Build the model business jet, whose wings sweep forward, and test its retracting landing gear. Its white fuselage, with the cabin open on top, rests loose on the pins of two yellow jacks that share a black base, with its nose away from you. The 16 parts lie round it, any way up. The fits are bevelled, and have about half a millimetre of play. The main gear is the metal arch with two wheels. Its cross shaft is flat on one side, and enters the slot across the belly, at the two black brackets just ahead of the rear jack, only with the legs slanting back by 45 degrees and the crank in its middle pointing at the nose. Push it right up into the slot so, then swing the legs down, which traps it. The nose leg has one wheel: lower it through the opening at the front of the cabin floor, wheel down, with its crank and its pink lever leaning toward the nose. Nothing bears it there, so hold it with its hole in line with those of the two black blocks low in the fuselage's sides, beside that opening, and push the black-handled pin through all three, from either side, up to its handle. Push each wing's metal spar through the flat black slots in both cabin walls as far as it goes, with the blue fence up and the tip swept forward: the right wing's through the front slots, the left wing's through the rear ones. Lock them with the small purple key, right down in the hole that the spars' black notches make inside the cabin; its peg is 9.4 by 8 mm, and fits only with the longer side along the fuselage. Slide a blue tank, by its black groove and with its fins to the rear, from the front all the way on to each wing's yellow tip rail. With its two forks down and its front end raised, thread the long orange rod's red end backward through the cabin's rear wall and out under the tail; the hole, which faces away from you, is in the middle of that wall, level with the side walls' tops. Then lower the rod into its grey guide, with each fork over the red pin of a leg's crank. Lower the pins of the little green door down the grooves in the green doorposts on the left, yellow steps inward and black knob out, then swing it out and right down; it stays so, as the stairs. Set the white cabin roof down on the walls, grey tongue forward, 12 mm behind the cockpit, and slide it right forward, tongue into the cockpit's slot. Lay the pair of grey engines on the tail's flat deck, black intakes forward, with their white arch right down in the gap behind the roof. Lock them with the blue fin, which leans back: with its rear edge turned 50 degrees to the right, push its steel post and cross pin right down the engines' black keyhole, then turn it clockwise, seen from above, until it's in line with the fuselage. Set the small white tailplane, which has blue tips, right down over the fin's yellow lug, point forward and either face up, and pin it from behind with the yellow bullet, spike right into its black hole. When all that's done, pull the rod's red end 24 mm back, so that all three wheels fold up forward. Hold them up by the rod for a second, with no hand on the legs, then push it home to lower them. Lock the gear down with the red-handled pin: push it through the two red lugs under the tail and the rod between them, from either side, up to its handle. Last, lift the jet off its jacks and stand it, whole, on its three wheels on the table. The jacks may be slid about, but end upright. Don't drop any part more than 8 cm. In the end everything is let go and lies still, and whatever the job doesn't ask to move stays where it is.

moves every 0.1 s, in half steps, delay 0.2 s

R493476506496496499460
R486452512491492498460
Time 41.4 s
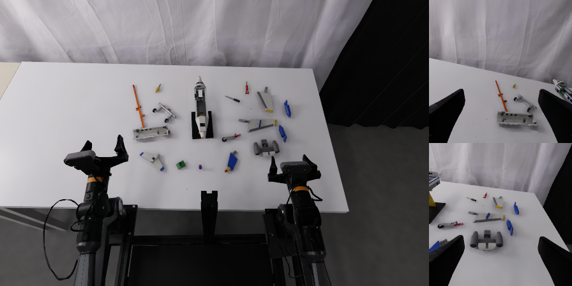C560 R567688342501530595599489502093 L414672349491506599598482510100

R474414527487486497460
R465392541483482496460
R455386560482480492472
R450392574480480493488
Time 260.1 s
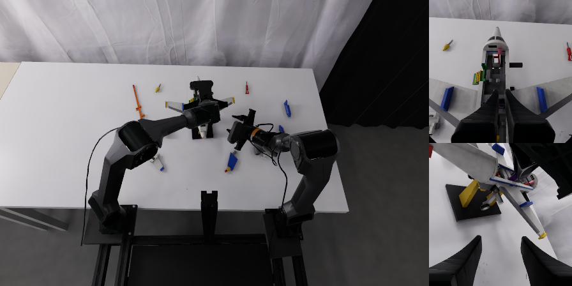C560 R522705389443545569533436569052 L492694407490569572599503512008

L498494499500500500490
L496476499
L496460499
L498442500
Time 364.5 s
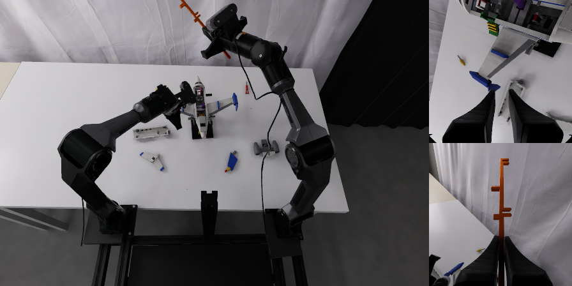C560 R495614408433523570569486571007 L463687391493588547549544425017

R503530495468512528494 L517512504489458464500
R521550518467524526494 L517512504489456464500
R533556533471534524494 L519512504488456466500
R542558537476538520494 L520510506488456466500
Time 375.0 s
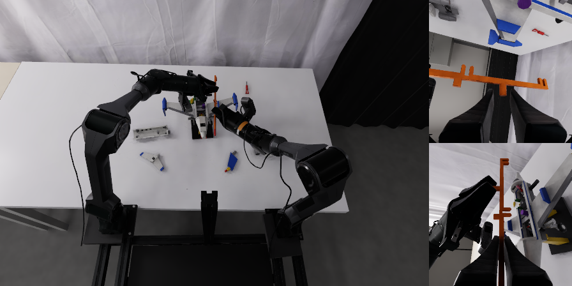C560 R504679385435526572537593500006 L504674407588539528464515592022

hold
L500502498500500500478
L500502500500500500478
L500500500500498500491
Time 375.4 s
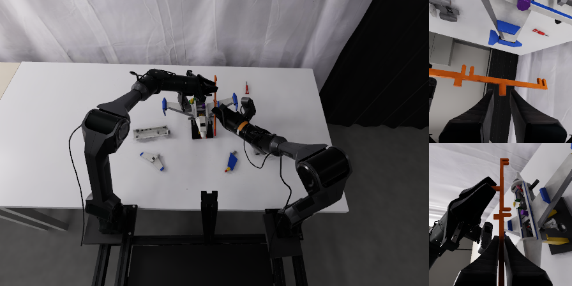C560 R504679385435526572537593500006 L504674407588539528464515592009

L501498498500500500492
L502500500500500500492
L502498500500500500492
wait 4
R500498500500500502514
R500498500500500502510
R500498500500500500507
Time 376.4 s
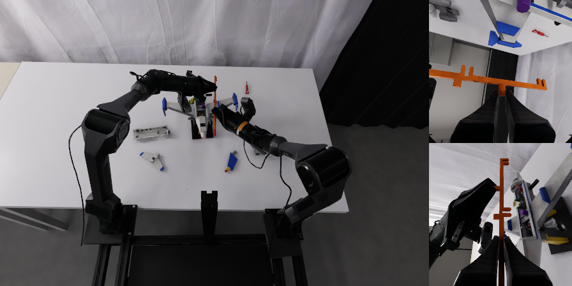C560 R504679385435526572537593500008 L504674407588539528464515592008

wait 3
R510498489
R518496481
R521496476
R519496483
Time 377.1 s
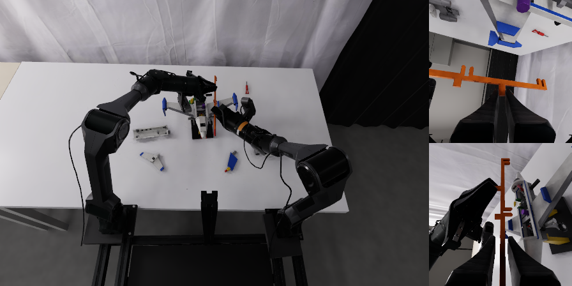C560 R505678383435526571537593500016 L504674407588539528464515592008

R518498488
R518498488
R519498485
R519498485
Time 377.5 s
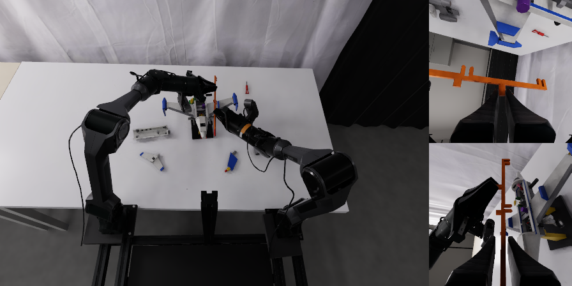C560 R506678381435525571537593500016 L504674407588539528464515592008

R519498485
R518500488
R513502493
R509504496
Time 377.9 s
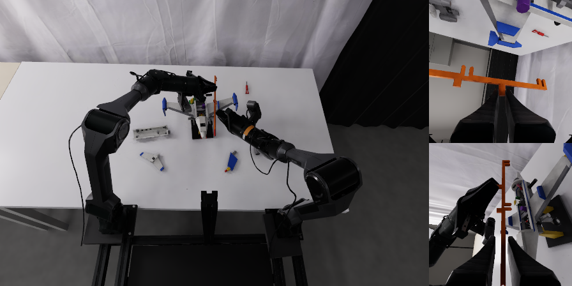C560 R508677379435525571536593501016 L504674407588539528464515592008

R508504498
R508504498
R508504498
R506502499
R504502499
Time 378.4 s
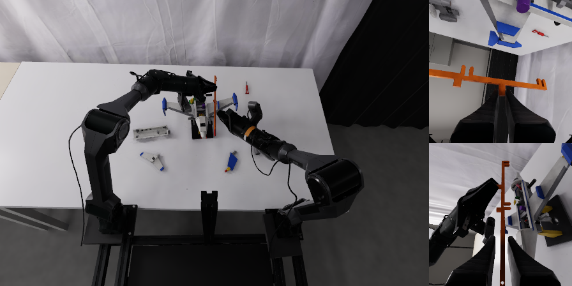C560 R509677378435525572537593500016 L504674407588539528464515592008

hold
hold
hold
hold
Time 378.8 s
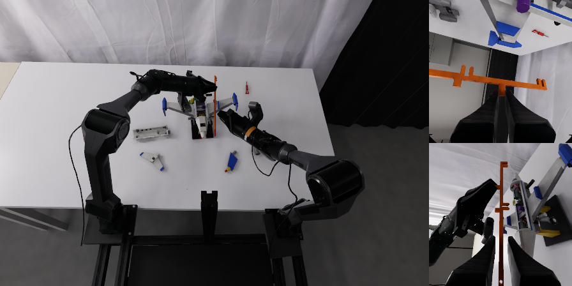C560 R509677378435526572537593500016 L504674407588539528464515592008

hold
R501478504 L478492493
R500456510500502498500 L457482486
R508446535501512494500 L458478481502502508492
R514446560502522491500 L466476479506506515492
R516458560502522489500 L481484480504506518492
R516470568495526489500 L506484490509506522492
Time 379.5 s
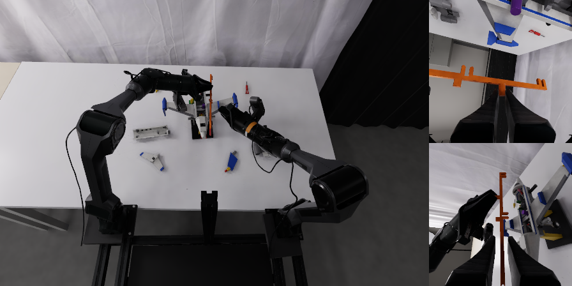C560 R512669384442528576541591498016 L498672406586543528464511593008

R514482577488528486500 L529480501515504529492
R509494564488522486500 L532480505516504523492
R498504558478518487500 L529476518521500526492
R484508553468514487500 L521476536527496528492
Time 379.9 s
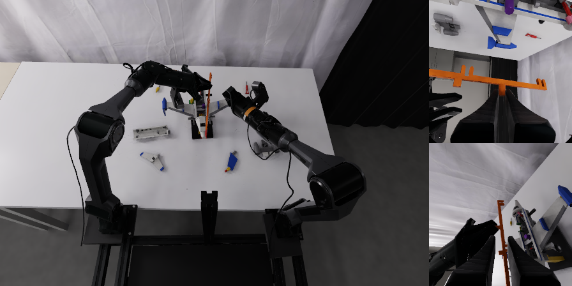C560 R515665394454533582545589489016 L501668405581551528468500595008

R466508539465504490500 L491480556527494526492
R453510519466494494500 L464488562524494523492
R443512503466488496500 L444498565519496520492
R437510493471482499500 L429502562515496519492
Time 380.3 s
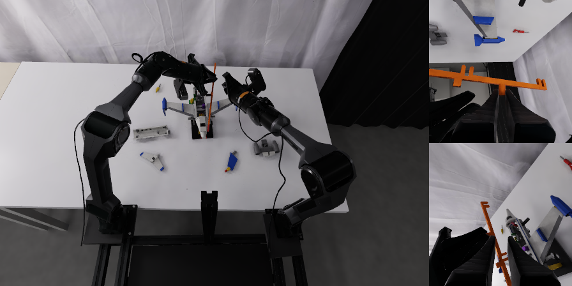C560 R511665401461550577549582471016 L501663413573557538469479593008

R438506488475480500500 L423504558512498518492
R435502485478476501500 L422504554512498518492
R447502486482482502500 L441506539510500514492
R454500486486484503500 L439506535510500514492
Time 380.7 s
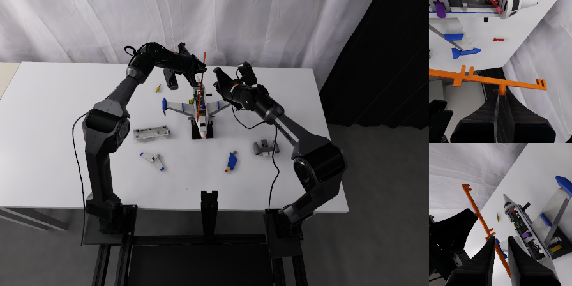C560 R503664400454560565552578465016 L489663423567560544469469590008

R455500486489484505500 L433506537510500516492
R454498486491482504500 L422504541512500518492
R460498489493486504500 L436506534510500514492
R471502492494490501500 L436508532508498515492
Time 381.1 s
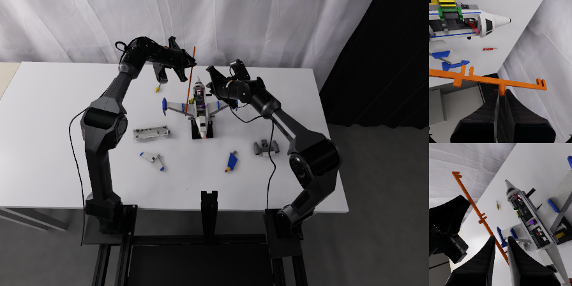C560 R498663398449563559554577465016 L480662428563562547470463588008

R483504496496494501500 L430510533506498515492
R485504499 L419510538506496517492
R488504501 L433510530506496515492
R488504501 L481524531499492502492
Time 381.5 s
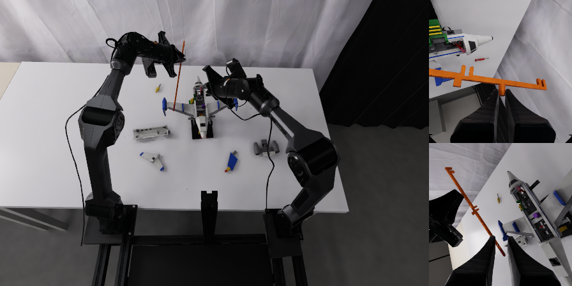C560 R496663397447564556554576465016 L468662434557564552472456585008

R490504500 L527540535492488492492
R494502499 L546544536488486486492
L564542526488484482492
L566532517488486482492
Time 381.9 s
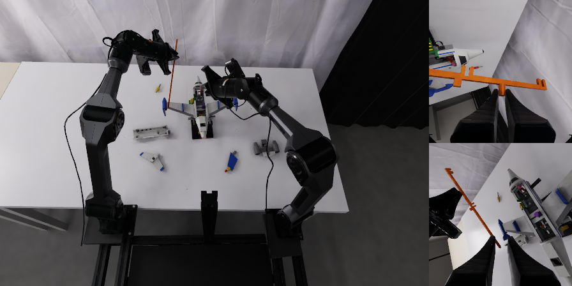C560 R495664397446564555554576465016 L469667438555565552467459585008

L562524510489488482492
L555520507492490485492
L539514509495492489492
L534512506495492489492
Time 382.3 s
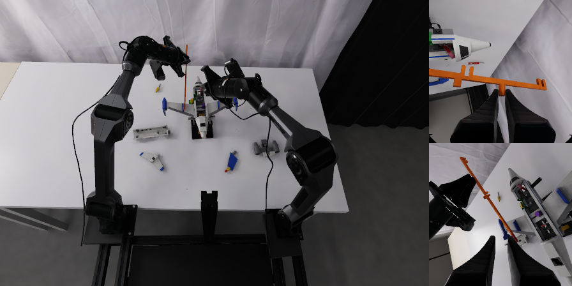C560 R495664397446564555554576465016 L480672440558564551459469586008

L528510506496494491492
L526508504498494490492
L526508504496494493492
L524508505496494493492
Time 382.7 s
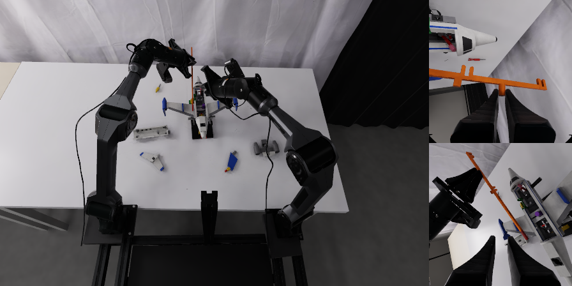C560 R495664397446564555554576465016 L483674440559563551456472585008

L523512503496496493492
L519510504499496494492
L515508505499496494492
L511508503
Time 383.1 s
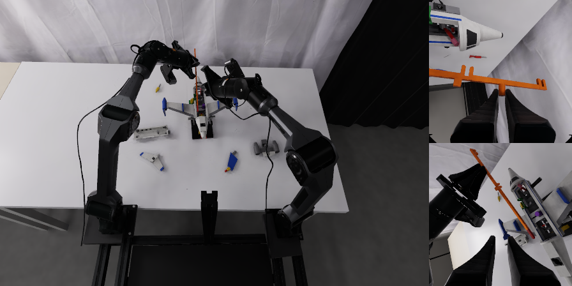C560 R495664397446564555554576465016 L486675440559562551454474585008

L509508502
L507508502
L505506503
L505506503
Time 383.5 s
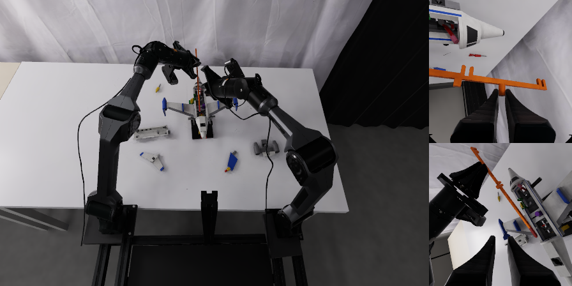C560 R495664397446564555554576465016 L487675440560562551453475585008

L505506503
L504506501
L504506499
L502504500
hold
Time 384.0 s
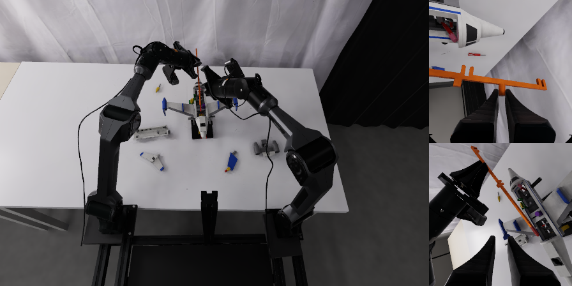C560 R495664397446564555554576465016 L488675440560561552452476584008

hold
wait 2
L499508496
L499518494
L499514494
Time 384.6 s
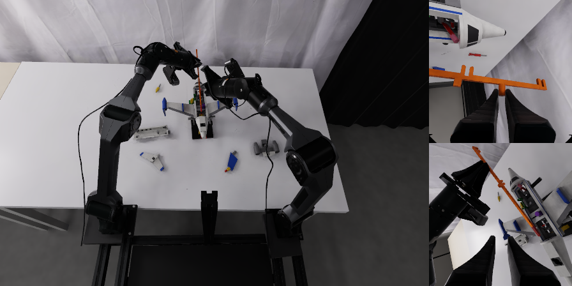C560 R495664397446564555554576465016 L488677440560562551451478584008

L500504492504500501492
L502494491506500501492
L502492491506500501492
L502496491
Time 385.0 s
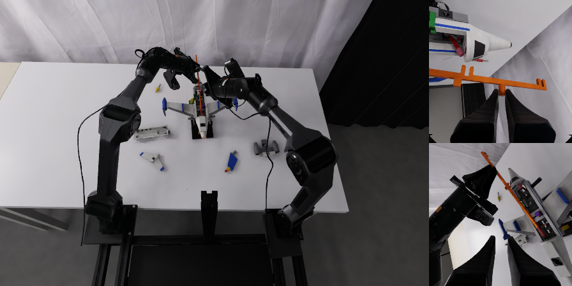C560 R495664397446564555554576465016 L488682439559563551450479584008

L500498492
L500498492
L501494494
L501488496
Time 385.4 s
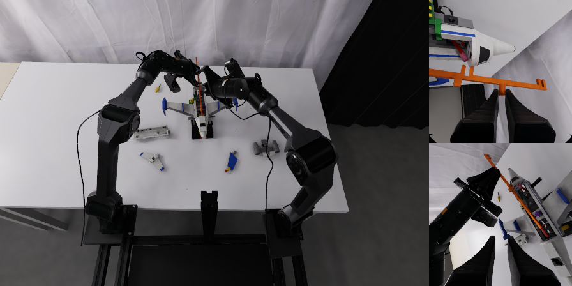C560 R495664397446564555554576465016 L488684438559563551450479584008

L501488496
L501488496
L501488496
L501488496
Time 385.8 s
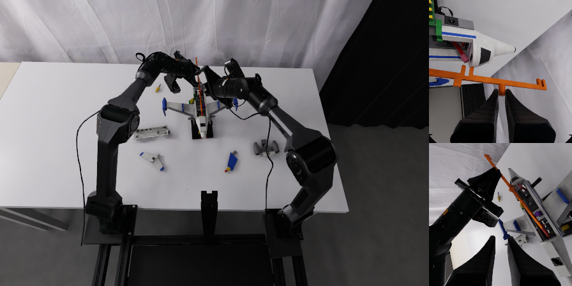C560 R495664397446564555554576465016 L488684438559562552450478584008

L501490498
L502490500
L500494500
hold
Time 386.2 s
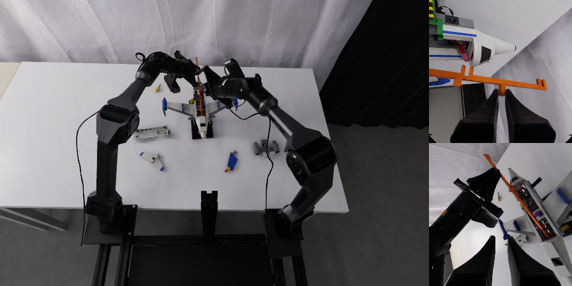C560 R495664397446564555554576465016 L488683437559562552451477584008

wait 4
L501500496
L502502491
L501502487
L503504485500500502492
L503504485
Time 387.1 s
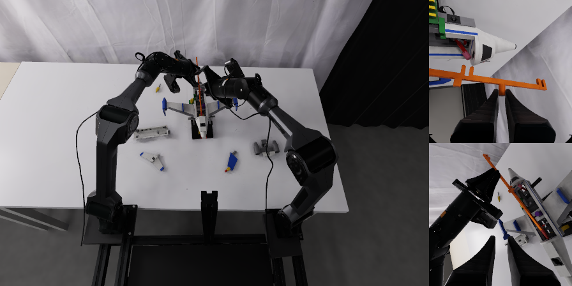C560 R495664397446564555554576465016 L488683436559562552451476584008

L503504487
L503506489
L502506493
L503504495
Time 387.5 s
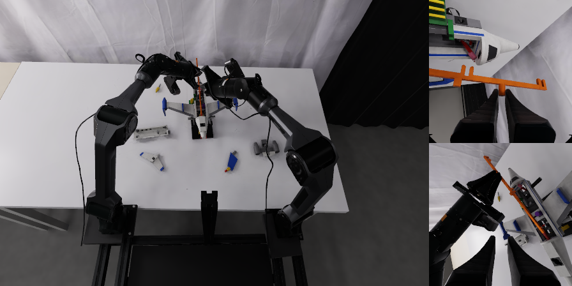C560 R495664397446564555554576465016 L488682434559562553451475584008

L501504498
hold
hold
hold
hold
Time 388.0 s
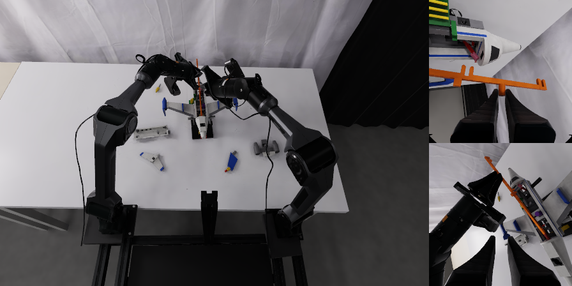C560 R495664397446564555554576465016 L489683434559562552451476584008

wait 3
L501504487
L503510477
L505512468
L504514466498500500492
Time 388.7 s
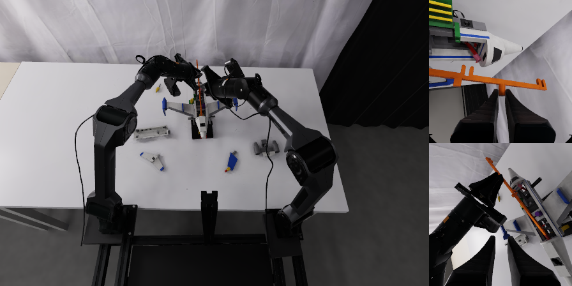C560 R495664397446564555554576465016 L489684431559562552451476584008

L504512466
L502512467
L504512466498500499492
L504512466
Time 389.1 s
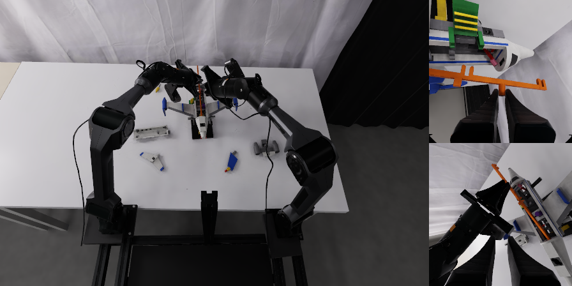C560 R495664397446564555554576465016 L489686425559563551451477584008

L505512468
L502510473
L503508477498500500492
L501504487
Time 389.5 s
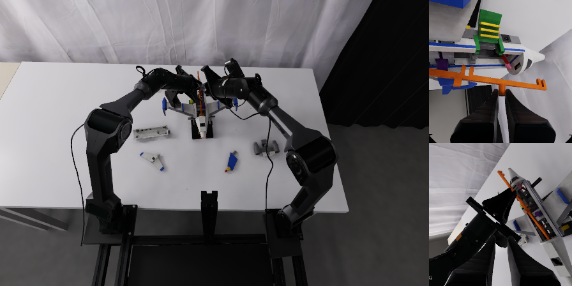C560 R495664397446564555554576465016 L490688420559563550451478585008

L502504489
L501506487
L500508484
L502508483
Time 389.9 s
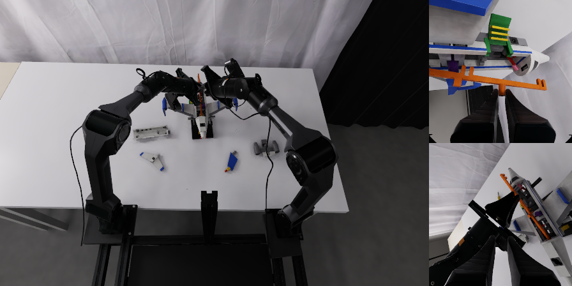C560 R495664397446564555554576465016 L490688418559563550451478585008

L501506487
L501502494
hold
hold
